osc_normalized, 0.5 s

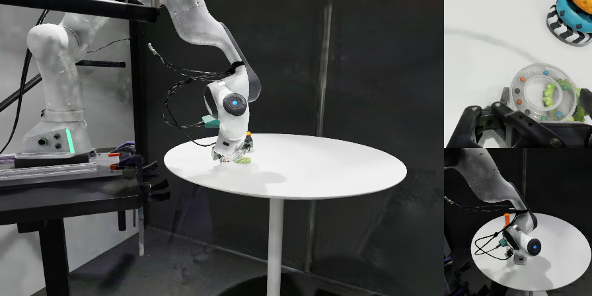R 548 -47 22, 24 72 -65, 96 -8 27, 88. Camera 119 -1203 345, 31 92 -23, 95 -32 0

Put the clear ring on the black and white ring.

[-0.001, 0.003, 0.000, -0.003, -0.002, -0.003, 0.02]
